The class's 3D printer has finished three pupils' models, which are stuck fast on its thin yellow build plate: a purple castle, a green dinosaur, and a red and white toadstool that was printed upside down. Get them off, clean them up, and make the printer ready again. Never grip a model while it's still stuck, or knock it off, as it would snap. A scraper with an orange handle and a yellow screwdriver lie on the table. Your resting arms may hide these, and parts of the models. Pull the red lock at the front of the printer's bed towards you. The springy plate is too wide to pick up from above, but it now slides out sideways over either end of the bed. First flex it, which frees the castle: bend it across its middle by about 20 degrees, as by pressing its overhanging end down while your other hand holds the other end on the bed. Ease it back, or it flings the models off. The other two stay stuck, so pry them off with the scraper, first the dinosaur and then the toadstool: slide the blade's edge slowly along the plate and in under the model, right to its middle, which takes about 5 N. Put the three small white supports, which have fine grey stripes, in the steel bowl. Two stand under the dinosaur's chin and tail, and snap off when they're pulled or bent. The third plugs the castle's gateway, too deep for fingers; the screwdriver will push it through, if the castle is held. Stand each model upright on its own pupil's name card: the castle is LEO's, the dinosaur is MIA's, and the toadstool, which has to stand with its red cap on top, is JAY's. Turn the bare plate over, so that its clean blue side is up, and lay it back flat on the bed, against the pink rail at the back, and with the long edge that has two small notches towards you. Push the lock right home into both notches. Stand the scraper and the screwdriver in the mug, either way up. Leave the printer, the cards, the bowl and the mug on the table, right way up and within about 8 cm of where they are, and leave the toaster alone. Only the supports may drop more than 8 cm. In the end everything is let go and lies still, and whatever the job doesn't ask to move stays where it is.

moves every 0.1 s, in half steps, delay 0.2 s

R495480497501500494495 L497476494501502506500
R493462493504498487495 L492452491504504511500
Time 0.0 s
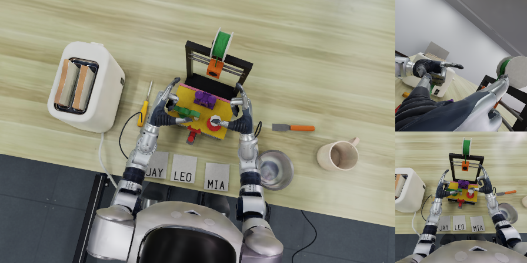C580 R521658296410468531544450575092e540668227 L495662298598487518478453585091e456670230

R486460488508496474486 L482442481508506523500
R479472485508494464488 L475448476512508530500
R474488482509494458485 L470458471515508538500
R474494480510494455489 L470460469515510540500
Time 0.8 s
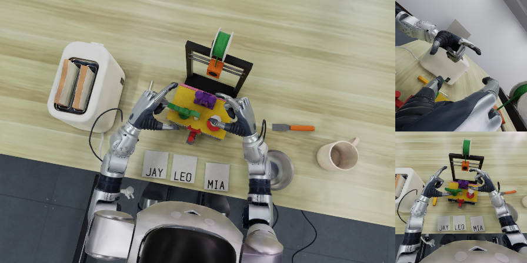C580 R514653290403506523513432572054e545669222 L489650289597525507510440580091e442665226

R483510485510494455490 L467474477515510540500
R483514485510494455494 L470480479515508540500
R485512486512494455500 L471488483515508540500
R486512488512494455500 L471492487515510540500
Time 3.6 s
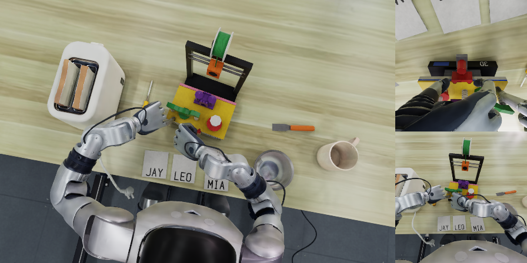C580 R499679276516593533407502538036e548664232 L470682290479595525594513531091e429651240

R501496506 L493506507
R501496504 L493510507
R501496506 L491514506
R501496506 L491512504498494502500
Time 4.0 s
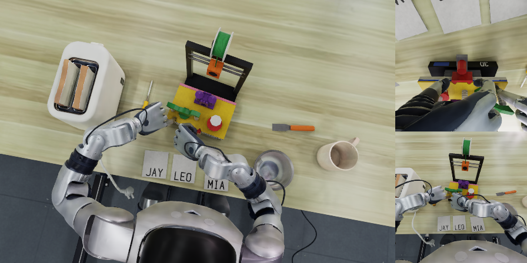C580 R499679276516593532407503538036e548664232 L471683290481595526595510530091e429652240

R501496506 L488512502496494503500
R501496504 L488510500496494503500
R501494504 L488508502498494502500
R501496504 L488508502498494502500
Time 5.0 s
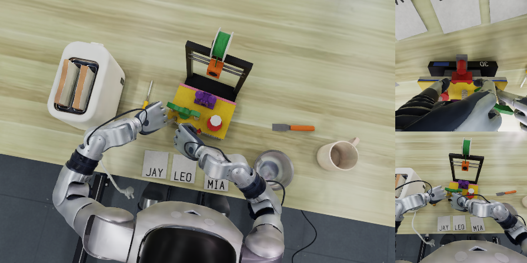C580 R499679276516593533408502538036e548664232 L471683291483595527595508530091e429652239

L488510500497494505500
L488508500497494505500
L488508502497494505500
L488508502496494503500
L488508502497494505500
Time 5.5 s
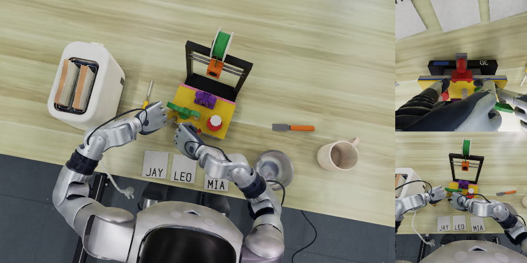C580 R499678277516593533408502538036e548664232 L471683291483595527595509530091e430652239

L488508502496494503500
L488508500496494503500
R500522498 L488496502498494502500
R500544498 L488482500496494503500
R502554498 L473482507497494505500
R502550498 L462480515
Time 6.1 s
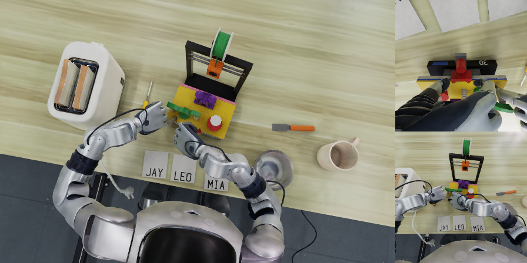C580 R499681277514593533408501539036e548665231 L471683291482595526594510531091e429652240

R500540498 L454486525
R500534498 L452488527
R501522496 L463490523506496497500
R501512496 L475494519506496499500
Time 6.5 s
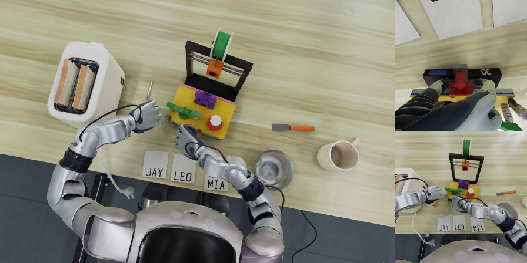C580 R499687277515593533408501539036e548666228 L466682291479595523594513531091e428649240

R499506494 L482500515504496499500
R499506494 L484508513
R499506494 L488512512
R499506494500498500466e511496502 L492504510
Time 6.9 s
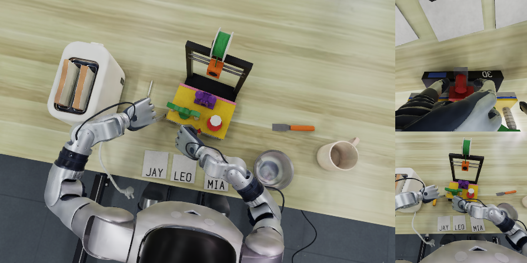C580 R499689277515593533408501539036e548666227 L462684293479595524594513531091e427649240

R499506494500498500466e511496502 L492498510504496497500
R499504496500498500488 L494492509504496497500
R501504496498500498488 L494492509504494497500
R499504496498500498488 L494492509504494497500
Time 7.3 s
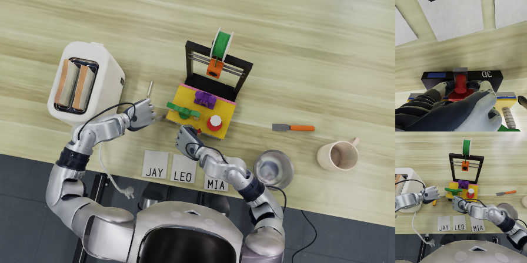C580 R499689277515593534408501539015e549666228 L462685293480595524594513530091e427649240

R498504488 L492492510504494499500
R495506483 L494490509
R494504481 L494490509
R494504481 L496490509
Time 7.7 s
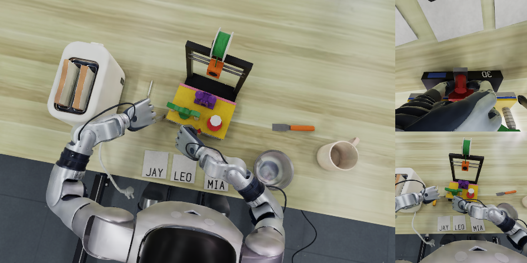C580 R499689277515593533408501539015e549666227 L462686293479595524594513531091e427649240

R494504479 L494490509
R494504479 L494490509
R496504487 L494490509
R499504494 L494490509
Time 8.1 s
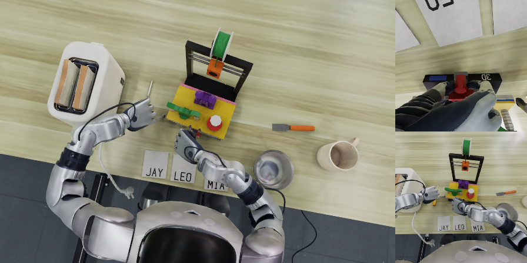C580 R498689274515593533408501539015e549666226 L462686293479595524594513531091e427649240

R499504496e509494504 L494490509
R499504496e509494504 L496490509
R499504496 L497494505
R501504496 L496496503
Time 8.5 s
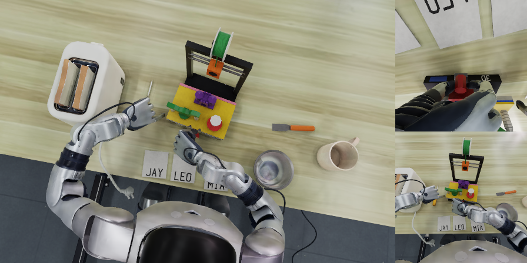C580 R498689274515593533408501539015e549666226 L462685294479595525594512532091e427649240

R501504496 L498496502
R499504496
R499504496
R501504496
R501504496
R501504496
R501504496
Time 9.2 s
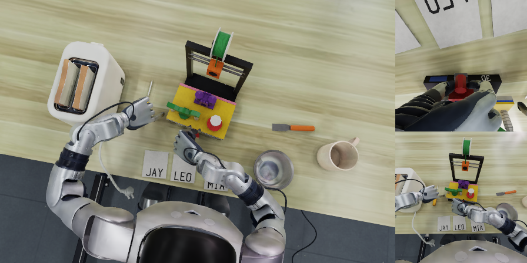C580 R498689274515593533408501539015e549666227 L462685294479595525594512533091e427649240

R501504496
R499504496
R499504496 L508500499
R499504496 L515500495
R499504496 L523500492
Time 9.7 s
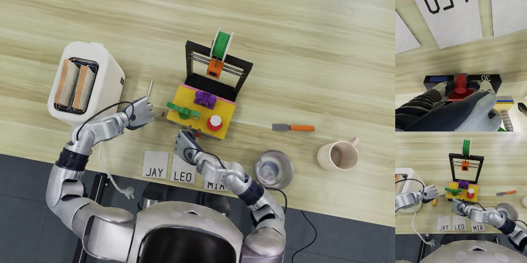C580 R498689274515593533408501539015e550666227 L461684294479595525593512533091e428649240

R501504496 L528502489
R501504496 L528506489
R499504496 L526508487
R499504496 L532508486497504496500
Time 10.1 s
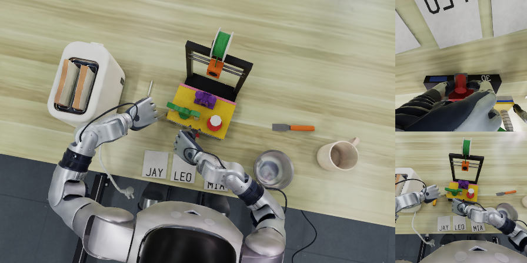C580 R498689274515593533408501539015e550666227 L464684294478594526593512535091e428651240

R499504496 L536508483497506496500
R501504496500498498522 L538508483497506496500
R501504496500498498522 L543508482497506494500
R499504496500498500514 L543508478495506497500
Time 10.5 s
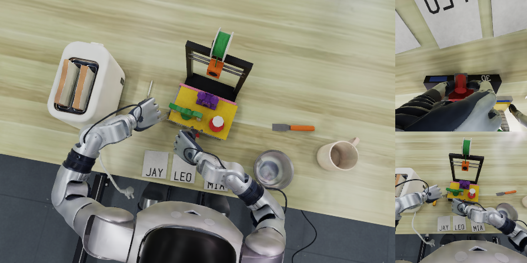C580 R498689274515593533408501539016e550666227 L467684293477594527593512536091e430652240

Re507494505 L537506481496504499500
R500472498e510490512 L539506479496506499500
R501444496 L539506479498506498500
R519432480499502504500 L537506481498506498500
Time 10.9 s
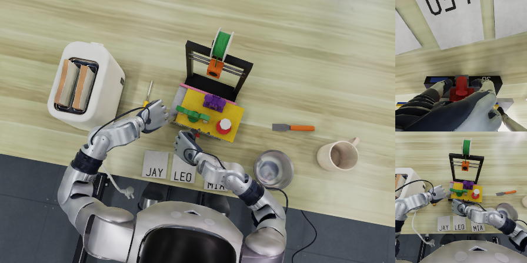C580 R499689274517593533408503539029e551665227 L472684292478594526593512536091e432654240

R541438470 L537506481498506498500
R534458476498504502500 L528506485498506498500
R541470478494512503516 L520506486498506498500
R557480480489524504516 L512506490498506498500
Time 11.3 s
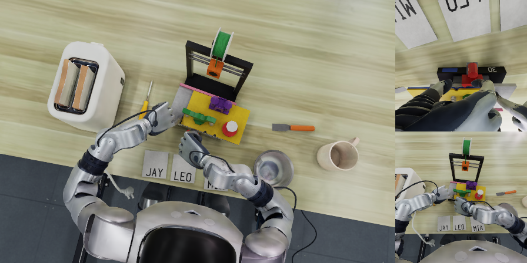C580 R504679270517593532409503540029e555663227 L477684290479594526593511535091e433656240

R554484482491524504508 L512506490498506498500
R554484484491526506515 L512506490498506498500
R564484482487530504514 L512506490498506498500
R560488485489526504508 L512506490498506498500
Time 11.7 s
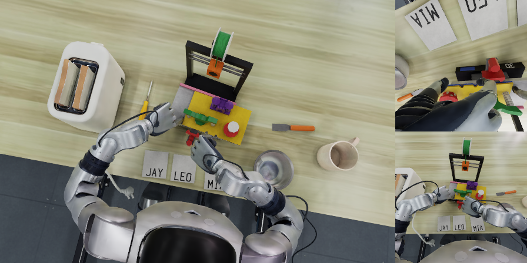C580 R513677266520595523414505552049e561661222 L477684290479594526593511535091e434656240

R558484485489528504515 L512506490498506498500
R566486482487530504514e521486458 L511506492
R560488485489528504507e516488463 L507504493
R563486487491528504515 L505504495
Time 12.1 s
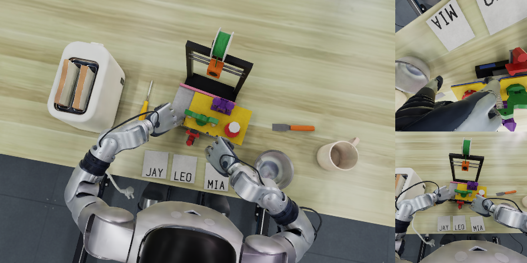C580 R525675263522597510425510565066e565658215 L477684290480594526593511534091e434656240

R569486486490530500515 L503504495
R562488485490528502507 L503504495
R554494494491524504510 L499496494
R549500499492520501510 L497490492
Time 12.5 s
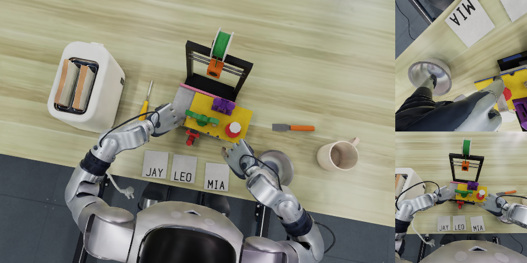C580 R536674260523597499437515576079e569654209 L478684290480594526593511534091e434656240

R547504504492520501506 L494484491
R531502503496514501500e498502490 L491486497
R520506509500508500500e493508497 L492486501
R515512514 L494488503
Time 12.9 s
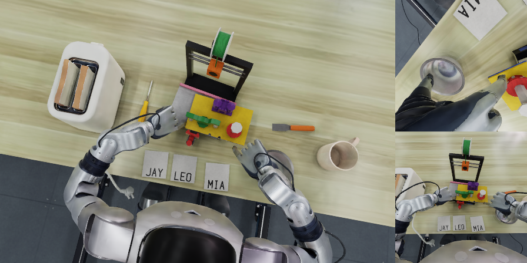C580 R542674259521598493444518581088e570652206 L478683288481595525595511531091e434656240

R517514515 L496488503
R513514514 L494490503
R510514512 L496490503
R511512514 L496490503
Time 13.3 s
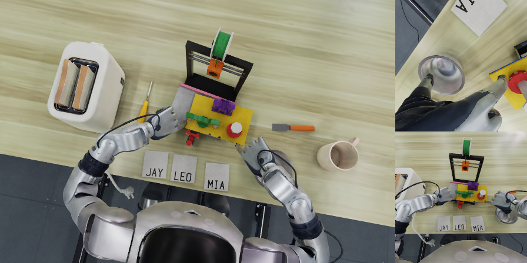C580 R544676261521598492445518582088e570653207 L479682287481595525595511531091e433656240

R511512514 L496490503
R510508510 L497492505
R507504505 L495494505
R507502503 L495496505
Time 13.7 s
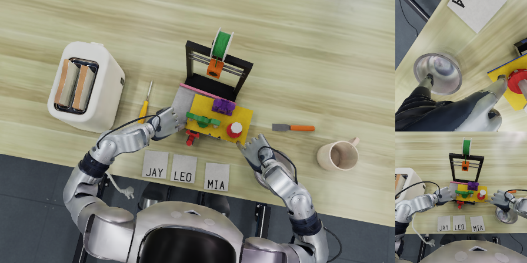C580 R545678263521598492445518582088e569654208 L479682286480595525594511531091e433656240

R507500503 L495496505
R507500503 L495494507
R506500501 L495494507
R507500503 L495496505
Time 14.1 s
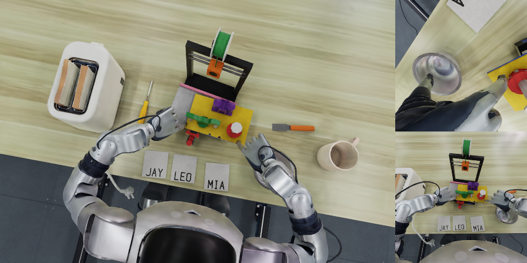C580 R545678264521598492445518582088e569654208 L479682286480595525594512531091e433656240

R505500503 L495496507
R506500501 L495494507
R506500501 L495494507
R506500501 L495494507
R506500501 L495494507
R506500501 L495494507
R506500501 L495494507
R504500501 L497496505
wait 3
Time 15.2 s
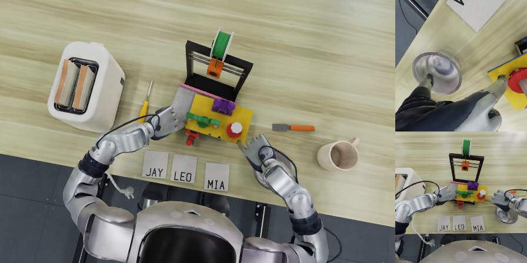C580 R545678264521597492445518582088e569654208 L479681287480595525594511532091e433656240

hold
R504502501 L504500497
R509506503 L509502492
R511508502 L514504489
R511508502 L516506487
R511508502 L508512490
R511508502 L503518493
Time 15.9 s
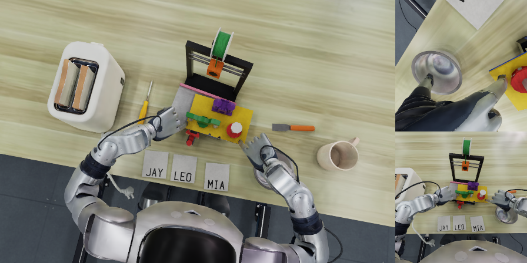C580 R546679264521597493446518582088e570653207 L481681286481595526594510533091e434657240

R508512501 L499524496
R504514499 L498526498
R500516500 L498520498
R498516498 L497514496
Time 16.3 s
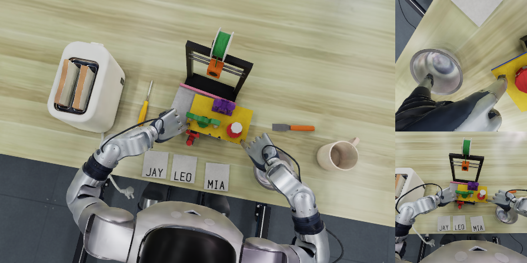C580 R548681264521597493446518582088e570653206 L481683286481595526594510533091e435658239

R497518496 L497514494
R497516494 L497514494
R495516493 L497514494
R495518493 L497514494497498505500
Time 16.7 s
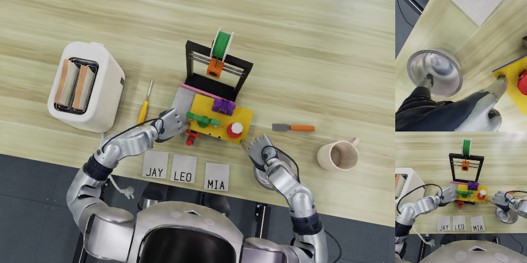C580 R548683264521598493446517582088e569654206 L481683286482595527594509532091e435658239

R494520491 L495514495495498505500
R494520489 L495512493495500505500
R494522489 L495512493
R494524487494498501500 L495512493
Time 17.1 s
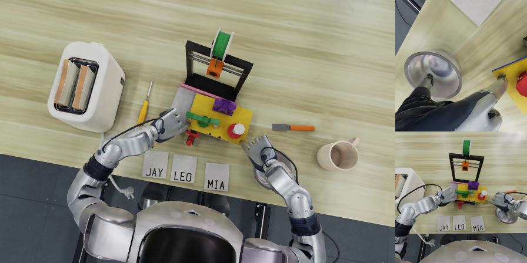C580 R548684264521598495446516583088e568655205 L482683286482595527594508533091e435658239

R496520489492500501500 L495512493
R496516489492500501500 L493512493497500505500
R496514489492498501500 L493512493497500505500
R496512489494498501500 L493512495497500505500
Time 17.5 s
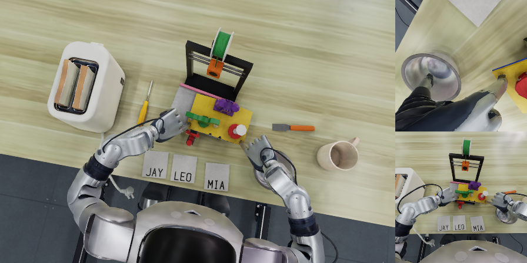C580 R548686264520598495447515583088e568655204 L482683286482595527594508532091e435658239

R496512489494498499500 L495512493497500505500
R496512489494498499500 L493512493497500505500
R496512489494498499500 L493512493497500505500
R494510489494498499500 L493512493495500505500
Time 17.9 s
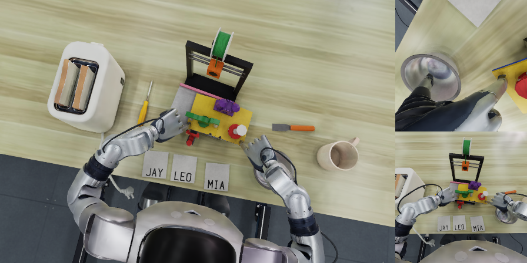C580 R548686264520598495447515583088e568655204 L482683286483595527594508533091e435658239

R496512489494498499500 L493512493495500505500
R494510489494498499500 L495512493495500505500
R494510489494498499500 L493512495497500505500
R494510489494498501500 L493512495497500505500
R494510489494498501500 L493512495497500505500
R496508491494498501500 L493512493495500505500
R496504491494498499500 L493512493495500505500
R497500492494498499500 L495512493495500505500
R497496492494498501500 L493512495497500505500
R497494494494498501500 L493512495497500505500
R497494496 L493512495497500505500
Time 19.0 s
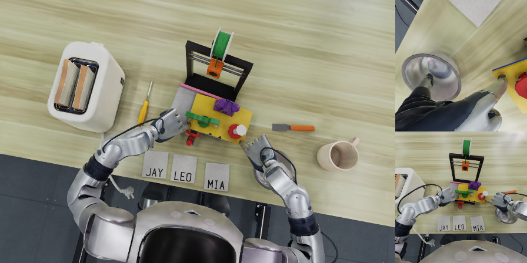C580 R548685264521598494447516583088e568655205 L482683286483595527594508533091e435658238

R495494497 L495512493497500505500
R497492496 L493512493497500505500
R498490498 L495510493497500505500
R496490499 L495510493495500505500
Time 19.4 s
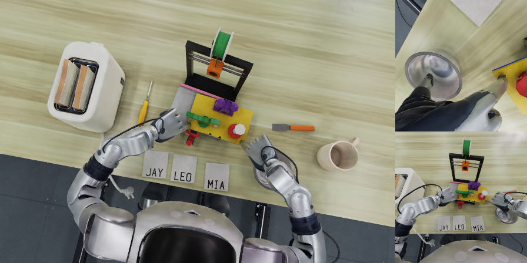C580 R548684264521598493447518583088e569654205 L482683286483595527594508533091e435658238

R496488499 L495510493495500505500
R496484501 L495510493497500505500
R504470491 L495510495497500505500
R511456482 L493510495497500505500
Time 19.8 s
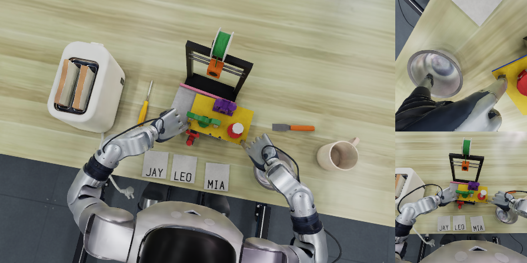C580 R548682264521597492446519582088e570653206 L482683286483595527594508533091e435658238

R522446476500502502500 L497498492497500505500
R528442477501504504500 L497484492497500505500
R541470503499516508489 L488466492
R550498530498526513489 L482450493
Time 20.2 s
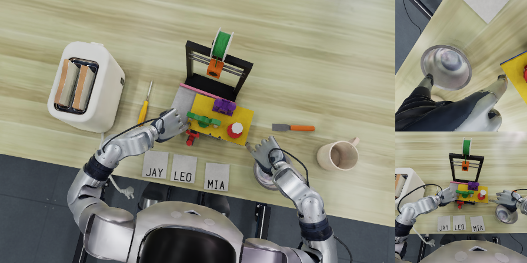C580 R553674260522597491448520583088e572649204 L481683286480595526594510533091e434657239

R543512533498524511500 L489452496
R545522535496526509489 L487448498
R550528540496528509489 L479444498501500494500
R550528540496528509500 L480444500501500494500
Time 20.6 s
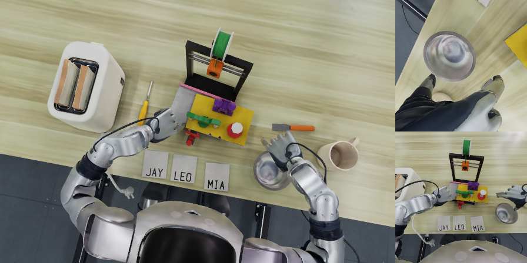C580 R560674265515598488458518589073e573647206 L477677284478594524593513533091e431654240

R552532539494530509490 L481458506496496487500
R554532543494532509489 L478470514493490481500
R550528540495530507500 L477478518493488481500
R551532537495530507489 L474486523490486477500
